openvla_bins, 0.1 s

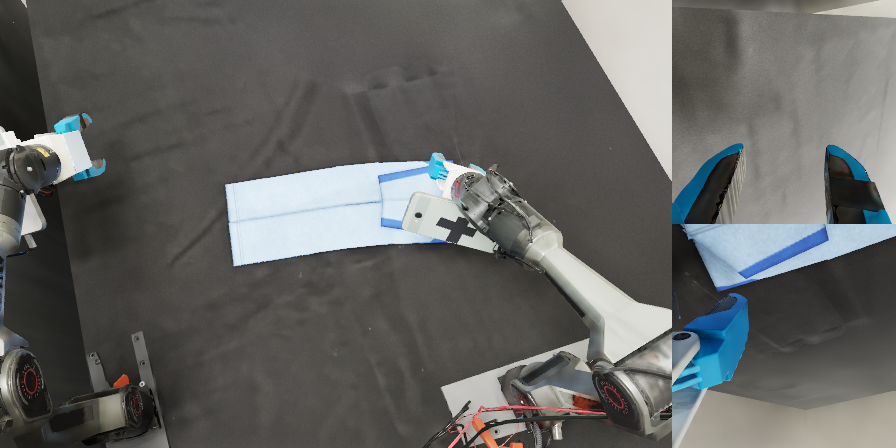R 209 -100 967, 0 -21 98, -96 -28 -6, 47. L -413 -135 923, -8 -23 97, -23 -94 -24, 56. Camera 952, -1 -33 -94

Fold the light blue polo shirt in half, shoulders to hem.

129 128 128 129 130 125 88 126 128 128 129 127 128 108
